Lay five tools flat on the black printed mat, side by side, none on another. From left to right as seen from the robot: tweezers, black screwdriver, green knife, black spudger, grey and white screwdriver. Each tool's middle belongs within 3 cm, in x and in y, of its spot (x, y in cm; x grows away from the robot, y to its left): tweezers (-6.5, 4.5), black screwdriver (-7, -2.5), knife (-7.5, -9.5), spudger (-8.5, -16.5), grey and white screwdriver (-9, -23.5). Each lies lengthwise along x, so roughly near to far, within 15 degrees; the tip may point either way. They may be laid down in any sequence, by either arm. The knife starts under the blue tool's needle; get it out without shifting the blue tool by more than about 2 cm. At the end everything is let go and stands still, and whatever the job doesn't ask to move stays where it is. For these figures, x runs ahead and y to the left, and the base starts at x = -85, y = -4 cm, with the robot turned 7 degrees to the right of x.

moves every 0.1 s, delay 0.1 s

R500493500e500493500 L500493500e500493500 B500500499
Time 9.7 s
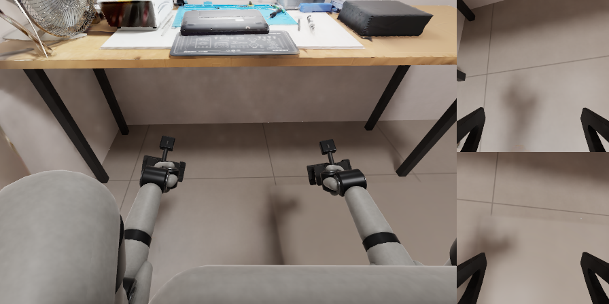C546 R592658386513567573597477503089e581602269 L449655387485565574597524498089e460602269

R499485501e500486500 L500486500e500486500
R498479501e500480500 L500480500e500481500
R499478500e500479500 L500478500e500479500
R499477500e500478500 L500479500e500478500
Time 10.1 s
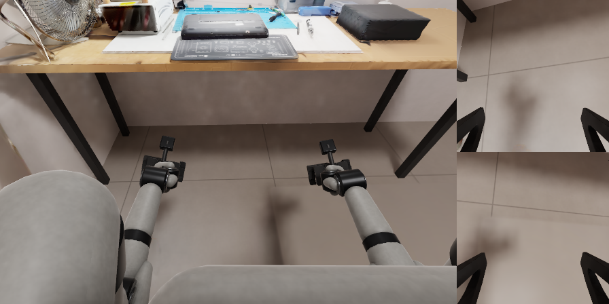C546 R592658386513567573597477503089e581603269 L449655387485565574597524498089e460602269

R499476501e500478500 L500478500e500478500
R499476501e500478500 L501478500e500478500
R498477501e500478500 L501478500e500478500
R499477501e500478500 L500478500e500478500
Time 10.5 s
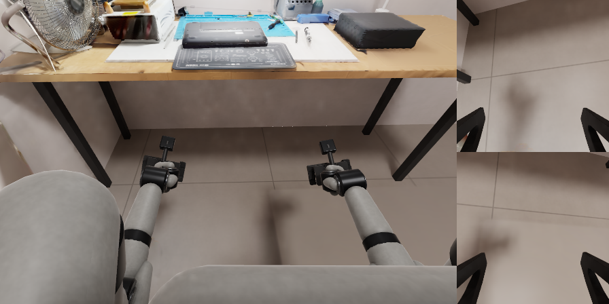C546 R592658386513567573597477503089e581603269 L449655387485565574597524498089e460602269

R499476501e500478500 L500478500e500478500
R499477501e500478500 L500478500e500478500
R499477501e500478500 L500478500e500478500
R499477500e500478500 L500478500e500478500
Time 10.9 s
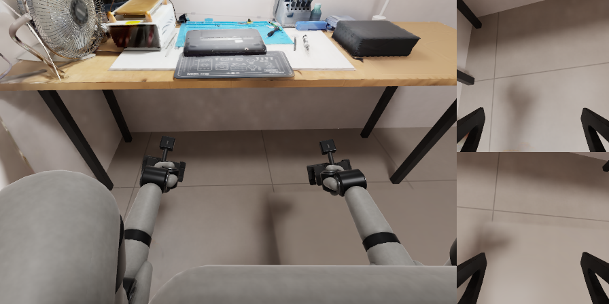C546 R592658386513567573597477503089e581603269 L449655387485565574597524498089e460602269

R499477500e500478500 L501478500e500478500
R499476501e500478500 L501477500e500478500
R498477501e500478500 L500478500e500478500
R499476501e500478500 L500478500e500478500
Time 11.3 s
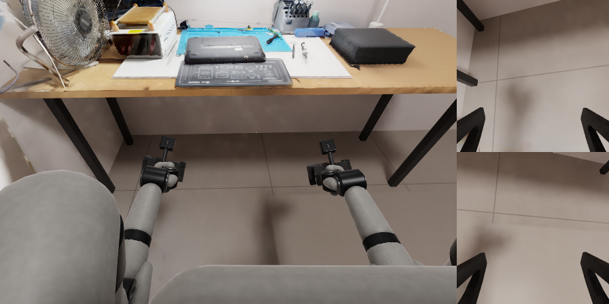C546 R592658386513567573597477503089e581603269 L449655387485565574597524498089e460602269

R499476501e500478500 L500478500e500478500
R499477501e500478500 L500478500e500477500
R499477501e500478500 L500478500e500477500
R499477500e500478500 L500477500e500478500
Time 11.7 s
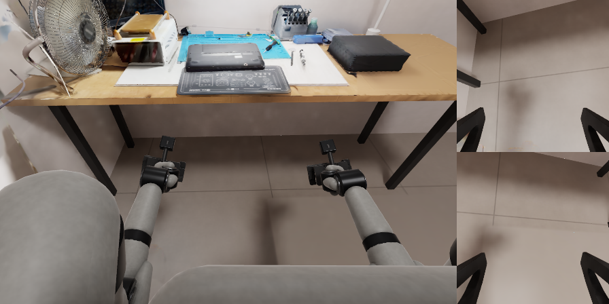C546 R592658386513567573597477503089e581603269 L449655387485565574597524498089e460602269

R499477500e500478500 L500478500e500478500
R499477501e500478500 L501478500e500478500
R499477501e500478500 L500478500e500478500
R499477501e500478500 L500478500e500478500
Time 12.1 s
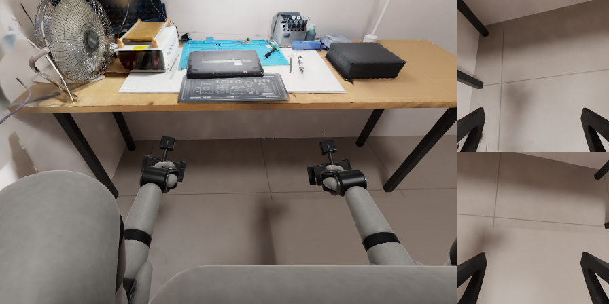C546 R592658386513567573597477503089e581603269 L449655387485565574597524498089e460602269

R499477500e500478500 L500478500e500478500
R499477500e500478500 L500478500e500478500
R499476501e500478500 L500478500e500478500
R499477501e500478500 L500478500e500478500
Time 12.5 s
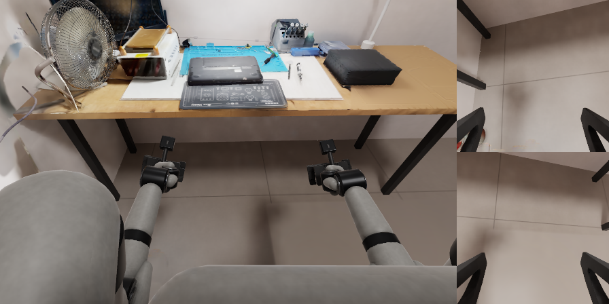C546 R592658386513567573597477503089e581603269 L449655387485565574597524498089e460602269

R499477501e500478500 L500478500e500478500
R499476501e500478500 L500478500e500478500
R499477500e500478500 L500478500e500477500
R499476501e500478500 L500478500e500478500
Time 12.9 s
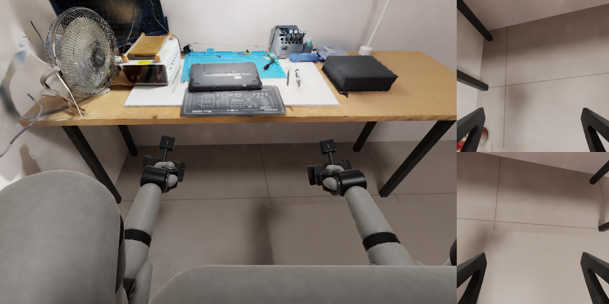C546 R592658386513567573597477503089e581603269 L449655387485565574597524498089e460602269

R499476501e500478500 L500478500e500478500
R499477501e500478500 L500478500e500478500
R499477501e500478500 L500478500e500478500
R499476501e500478500 L500478500e500478500
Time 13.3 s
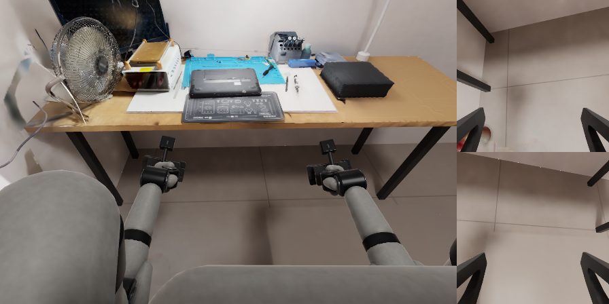C546 R592658386513567573597477503089e581603269 L449655387485565574597524498089e460602269

R499477500e500478500 L500478500e500478500
R499477501e500478500 L500478500e500477500
R499477501e500478500 L501478500e500478500
R499477500e500478500 L501478500e500478500
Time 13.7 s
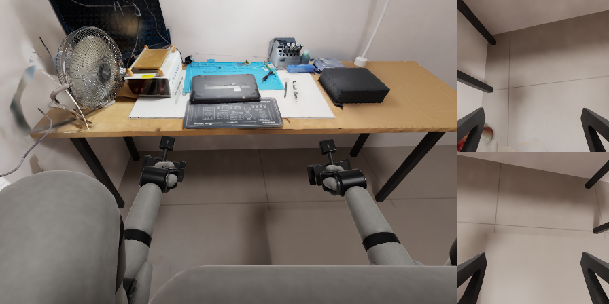C546 R592658386513567573597477503089e581603269 L449655387485565574597524498089e460602269

R499477500e500478500 L500478500e500478500
R499476501e500478500 L500478500e500478500
R499477501e500478500 L500478500e500478500
R499477501e500478500 L500478500e500478500
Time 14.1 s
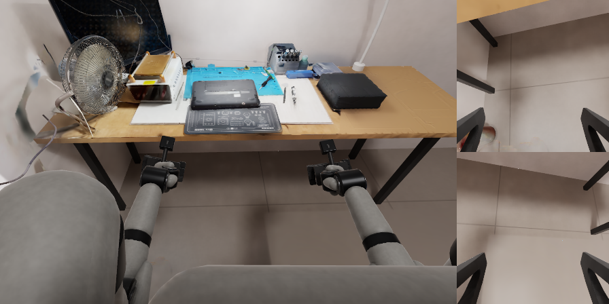C546 R592658386513567573597477503089e581603269 L449655387485565574597524498089e460602269

R499476501e500478500 L500478500e500477500
R499477500e500478500 L500478500e500477500
R499477500e500478500 L500478500e500478500
R499476501e500478500 L500478500e500478500
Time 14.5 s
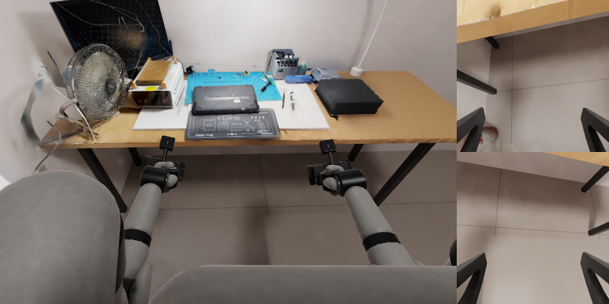C546 R592658386513567573597477503089e581603269 L449655387485565574597524498089e460602269

R499477501e500478500 L500478500e500478500
R499477501e500478500 L500478500e500478500
R499476501e500478500 L501478500e500478500
R499477500e500478500 L500478500e500478500
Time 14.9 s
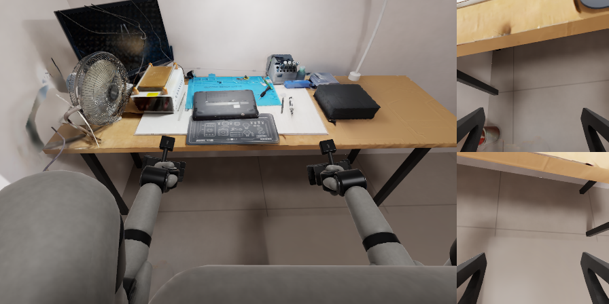C546 R592658386513567573597477503089e581603269 L449655387485565574597524498089e460602269

R499477501e500478500 L500478500e500478500
R499476501e500478500 L500478500e500478500
R499476501e500478500 L500478500e500478500
R499477501e500478500 L500478500e500477500
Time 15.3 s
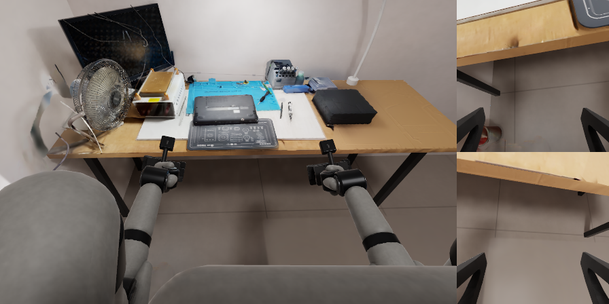C546 R592658386513567573597477503089e581603269 L449655387485565574597524498089e460603269

R499483500e500484500 L500484500e500483500
R499490500e500491500 L500491500e500491500
R499495501e500496500 L500496500e500496500
R499497501e500497500 Le500497500
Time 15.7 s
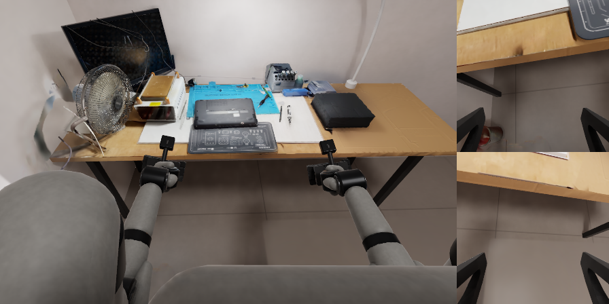C546 R592658386513567573597477503089e581603269 L449655387485565574597524498089e460602269

R499497501e500498500 Le500497500
R499497500e499498500 Le500498500
R499498500
R499497501
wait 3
R500492500e500492500 L500492500e500492500
R500484500e500485500 L500485500e500485500
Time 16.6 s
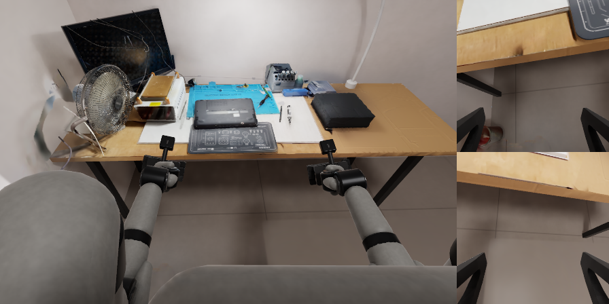C546 R592658386513567573597477503089e581602269 L449655387485565574597524498089e460601269

R500479500e500480500 L500479500e500479500
R500478500e500478500 L500478500e500478500
R500483500e500483500 L500483500e500483500
R500491500e500490500 L500490500e500490500
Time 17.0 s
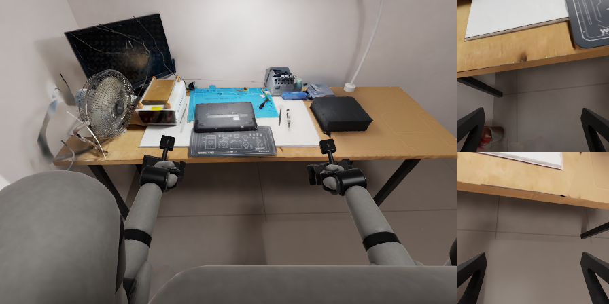C546 R592657386513567573597477503089e581604269 L449654387485565574597524498089e460603269

R500497500e499495500 L500497500e500495500
Re499497500 Le500497500
Re499497500 Le500497500
Re500497500 Le500497500
hold
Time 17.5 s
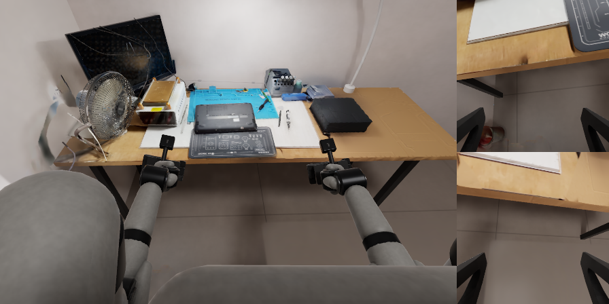C546 R592657386513567573597477503089e581603269 L449654387486565574597524498089e460602269

hold
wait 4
R501499493496505503460 L505498496498501499460
R502500487492511507460 L510498491496501498460
R503497483490517510460 L524497482492503494460
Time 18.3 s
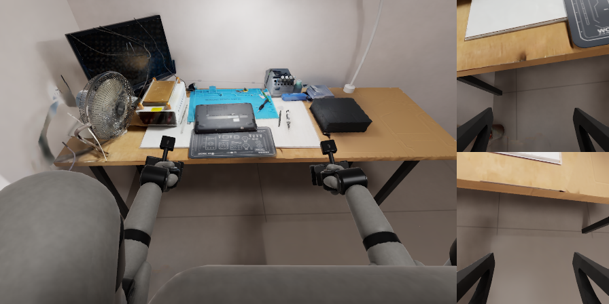C546 R593658382516572567598481497053e579603270 L451654385486568572597523497054e459602268

R500497481488519512470 L535500473488505492469
R500499478487519513486 L542502467484508489484
R500499479487519513500e460498518 L544502464481509487500
R500495486490516511500e461495519 L536501471486506490500
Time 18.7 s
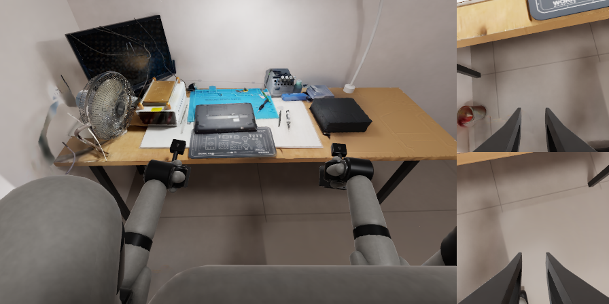C546 R596660372519587546596494472022e570604273 L466655372502583555599507485022e459603266

R494495492493512510500 L531501478492504494500
R494496497497506505500 L521505486496502496500
R499497499 L514507492499501497500
L505503498
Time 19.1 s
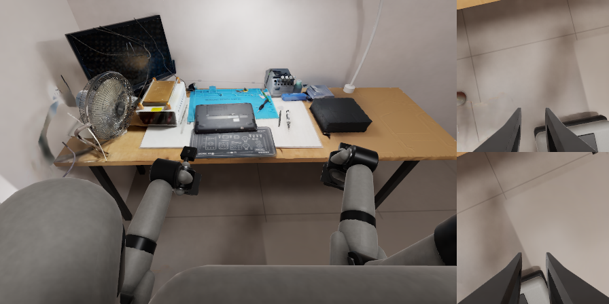C546 R594658371515590540593501463022e562602278 L474657366509587549598501481022e460604264

Re493498502 L503500500
Re493498502 L502498501
R497500500 L502498501
R498499500 L502498501
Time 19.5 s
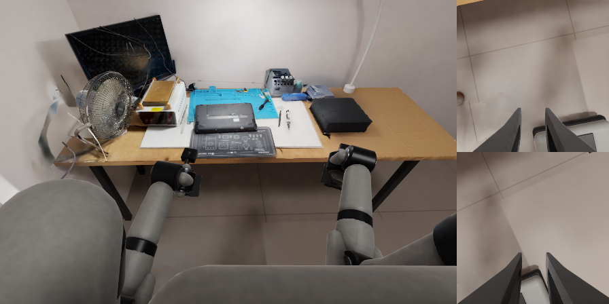C546 R595658370517591539592499462022e560602279 L474658366509587549598501481022e460604264

L502498501
L502498500
hold
hold
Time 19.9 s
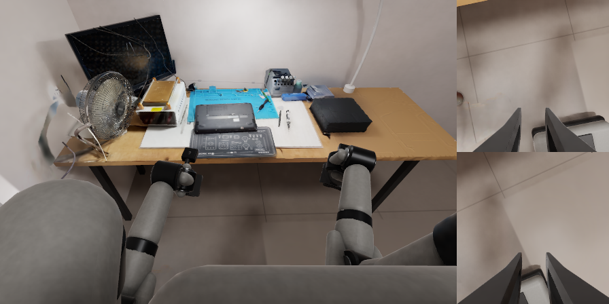C546 R594659370516591539593500462022e560602279 L475658366509587549598500481022e460604264

R501498500
R501498500
hold
hold
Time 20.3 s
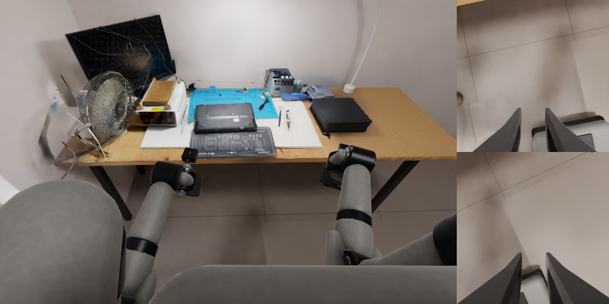C546 R594658370516591539592500462022e560602279 L475658366509587549598500481022e460605264

hold
B505500501
B510500501
B515500502
B518501503
B519501503
B519501503
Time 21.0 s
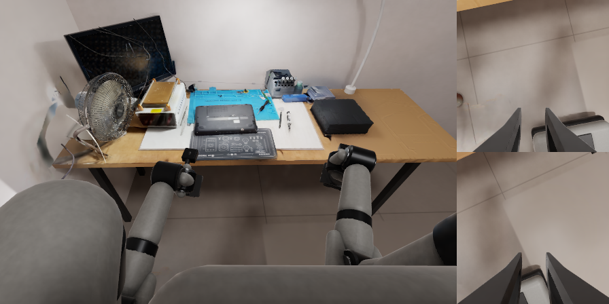C546 R594658370516591539592500462022e560602279 L475658365509587549598500481022e460605264

B519501503
B519501503
B519501503
B519501503
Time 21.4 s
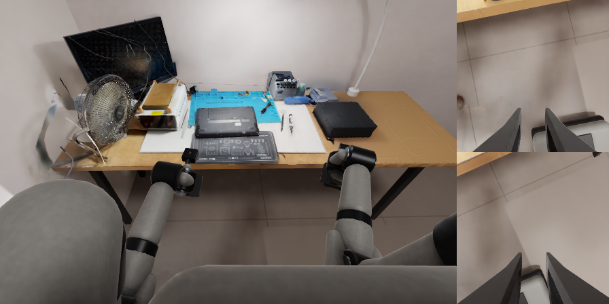C546 R594658370516591539592500462022e560602279 L475658365509587549598500481022e460605264

B518501503
B518501503
B518501503
B519502503
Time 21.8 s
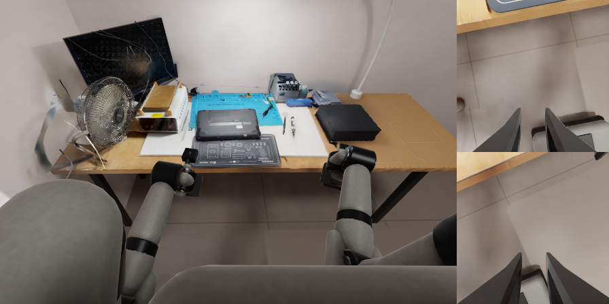C546 R594658370516591539592500462022e560602279 L475658365509587549598500481022e460605264

B519502503
B519502504
B519501504
B519501503
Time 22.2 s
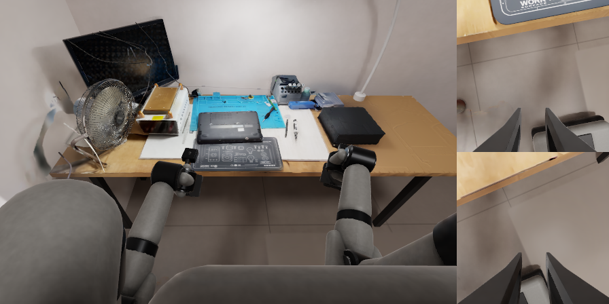C546 R594658370516591539592500462022e560602279 L475658365509587549598500481022e460605264

B519501503
B519501503
B519501503
B519501504
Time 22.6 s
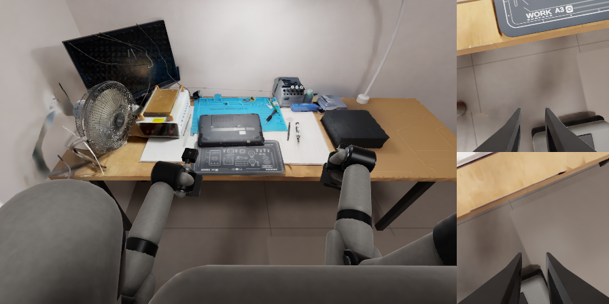C546 R594658370516591539592500462022e560602279 L475658366509587549598500481022e460605264

B519502504
B518502503
B518502503
B518501503
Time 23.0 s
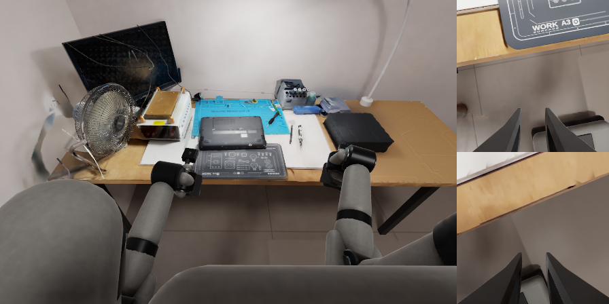C546 R594658370516591539592500462022e560602279 L475658365509587549598500481022e460605264

B519501503
B519501503
B519501503
B519501503
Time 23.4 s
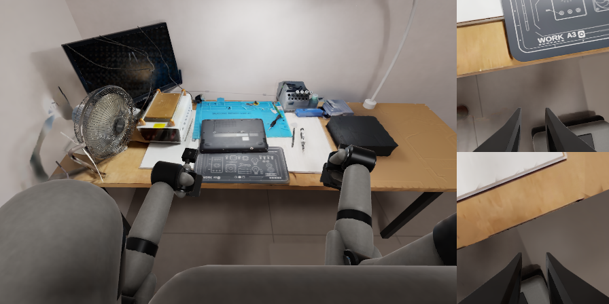C546 R594658370516591539592500462022e560602279 L475658365509587549598500481022e460605264

B519501504
B519502504
B519502503
B519502503
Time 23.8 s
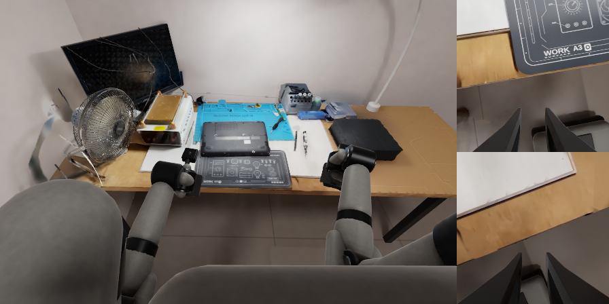C546 R594658370516591539592500462022e560602279 L475658366509587549598500481022e460605264

B519501503
B519501503
B518501503
B518501503
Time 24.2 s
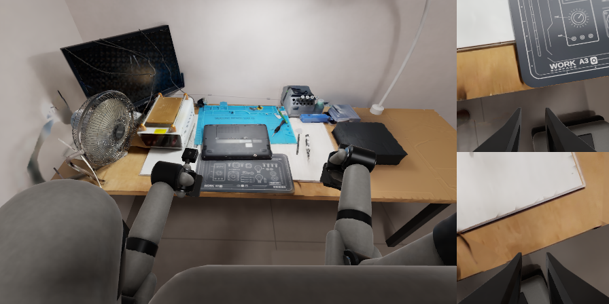C546 R594658370516591539592500462022e560602279 L475658365509587549598500481022e460605263

B518501503
B519501504
B519502504
B519502503
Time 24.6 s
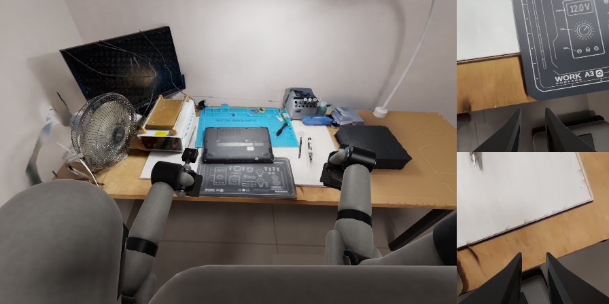C546 R594658370516591539592500462022e560602279 L475658365509587549598500481022e460605264

B519502503
B519501503
B519501503
B519501503
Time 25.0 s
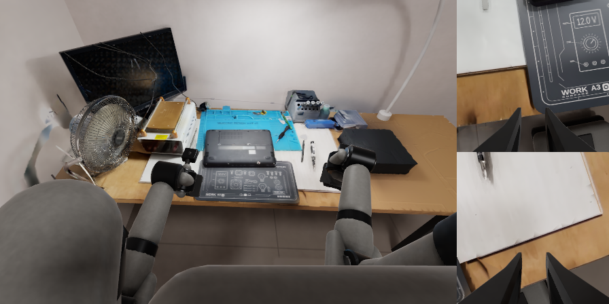C546 R594658370516591539592500462022e560602279 L475658365509587549598500481022e460605264

B519501503
B519501504
B519501504
B518501503
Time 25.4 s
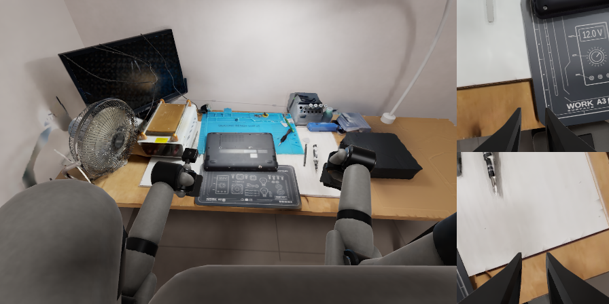C546 R594658370516591539592500462022e560602278 L475658365509587549598500481022e460605264

B518502503
B518502503
B519502503
B519501503
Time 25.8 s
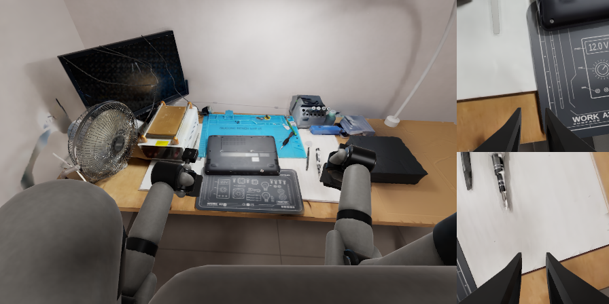C546 R594658370516591539592500462022e560602279 L475658366509587549598500481022e460605264

B519501503
B519501504
B519501504
B519501503
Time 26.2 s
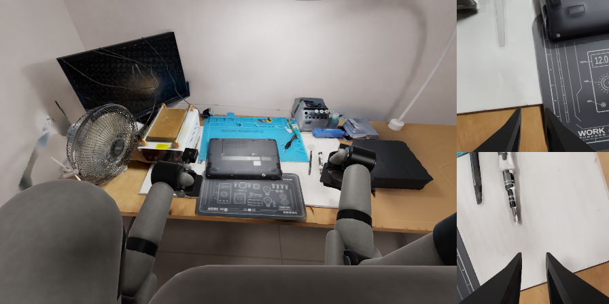C546 R594658370516591539592500462022e560602279 L475658366509587549598500481022e460605264

B519501503
B519501503
B519501503
B519502504
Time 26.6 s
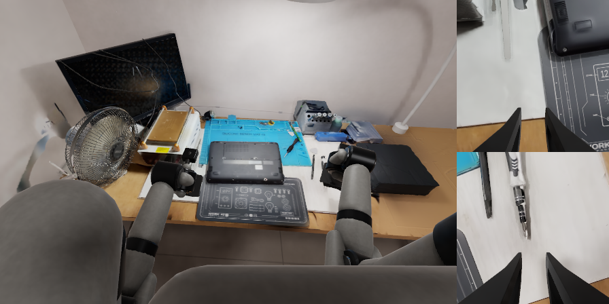C546 R594658370516591539592500462022e560602279 L475658366509587549598500481022e460605264

B519502503
B519502503
B519501503
B519501504
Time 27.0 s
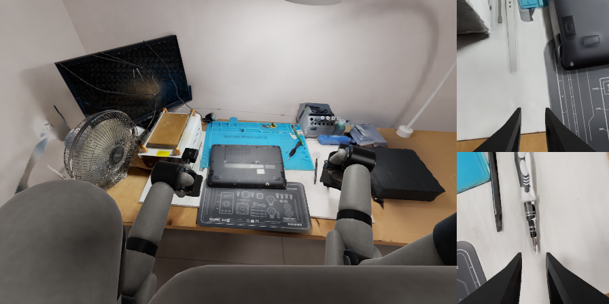C546 R594658370516591539592500462022e560602279 L475658366509587549598500481022e460605264

B518501503
B518501503
B518501503
B519501503
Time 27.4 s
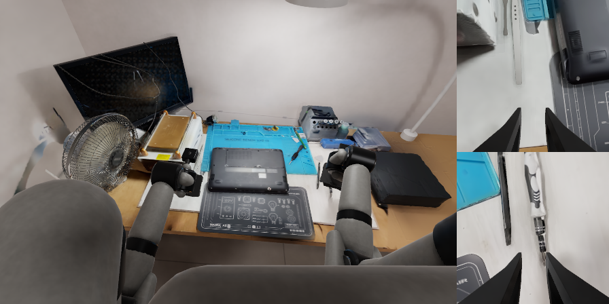C546 R594658370516591539592500462022e560602279 L475658366509587549598500481022e460605264

B519501504
B519501504
B519502503
B519502503
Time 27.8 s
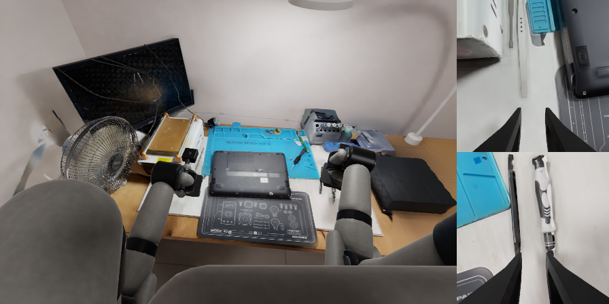C546 R594658370516591539592500462022e560602278 L475658366509587549598500481022e460605263

B514501502
B509501501
hold
hold
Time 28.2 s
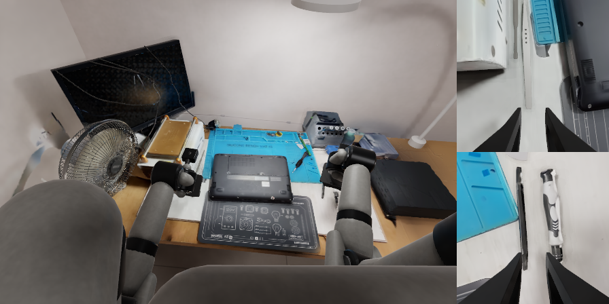C546 R594658370516591539592500462022e561602279 L475658366509587549598500481022e460605264

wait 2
R499500507500496500500 L499500507502500500500
R499500514500491500500 L498501514505500499500
R500512515500491500500 L497515515505500499500
R503523514501493499500 L499526514503500499500
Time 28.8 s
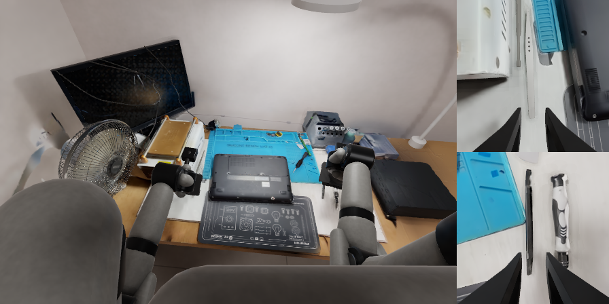C546 R594660374513591540595500470022e563601280 L474660370510584554598500481022e461604264

R500524506500496499500 L500525506
R500516501 L503515503
R501505502 L503504503
R501499502
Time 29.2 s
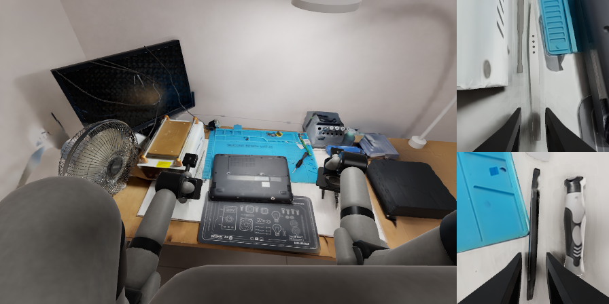C546 R593668375511591540596500473022e566600282 L474668371510584554598500482022e462604266

R502498502 L502498501
R502498501 L502498501
R501498501 L501498501
R502499501 L501498501
R502499501
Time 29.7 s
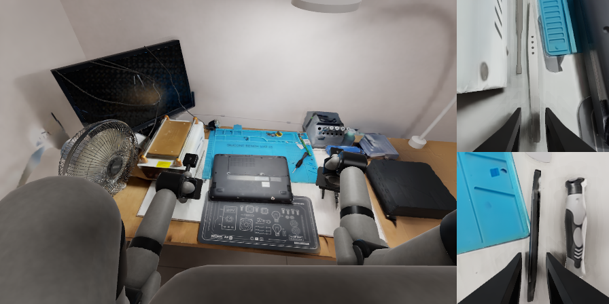C546 R593668375511591541596500473022e566600282 L474668371510583554598500482022e462604266

hold
hold
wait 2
R499501500500505500500 L500502500
R497503501500510500500 L500505500
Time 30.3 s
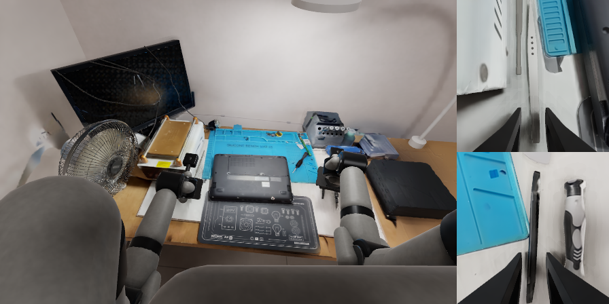C546 R594668375513590541596499471022e565599283 L474668371510584554598500481022e462604266

R493504502500510501500 L500505500
R491502503500504502500 L500502501
R496501502 L500501501
R500502500e492496504
